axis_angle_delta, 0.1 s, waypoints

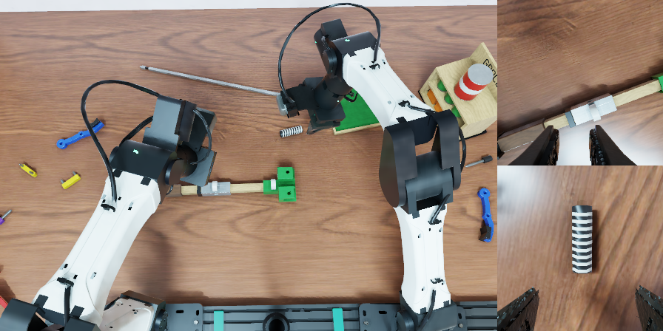R 431 -70 52, -8 32 -94, 97 26 1, 62. L 299 158 155, 37 -14 -92, -33 -94 1, 18. Camera 22 31 905, 33 3 -94, 0 -100 -4

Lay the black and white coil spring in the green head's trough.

right position: -0.4 0.5 -0.7; rotation: -0.23 0.80 0.55 1.2; gripper: 6.1
left position: 0.0 0.0 0.0; rotation: 0.78 -0.56 0.29 0.5; gripper: 1.8
